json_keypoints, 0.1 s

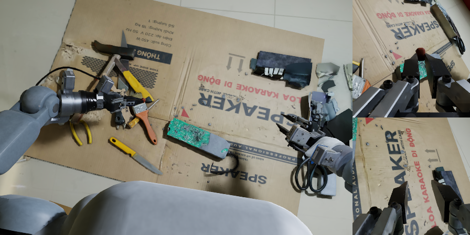R 359 -270 228, 54 47 -70, 84 -26 47, 31. L 364 171 198, 28 -84 -46, -55 -54 64, 9. Camera 106 16 1176, 22 3 -97, 15 -99 0
{"right": {"points": [294.5, -326.9, 311.5, 337.4, -263.2, 215.8, 380.7, -276.7, 240.1]}, "left": {"points": [330.6, 271.8, 253.7, 356.2, 163.0, 207.5, 372.3, 178.8, 188.5]}}

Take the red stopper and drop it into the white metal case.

{"right": {"points": [277.8, -297.4, 312.4, 319.9, -226.5, 221.5, 362.0, -232.9, 250.6]}, "left": {"points": [331.0, 213.3, 241.9, 351.2, 99.1, 209.4, 363.1, 106.9, 195.3]}}
